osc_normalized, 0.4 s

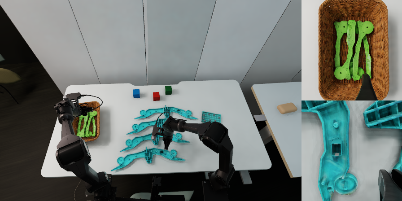R 240 -60 64, 0 -1 -100, 97 -25 0, 9. L 367 433 239, 36 4 -93, 9 -100 -1, 45. Camera -147 49 1095, 56 -2 -83, -6 -100 -2

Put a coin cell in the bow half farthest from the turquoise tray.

[-0.148, 0.094, -0.017, -0.002, -0.006, -0.001, 1.00, 0.000, 0.000, 0.000, 0.000, 0.000, 0.000, 0.08]
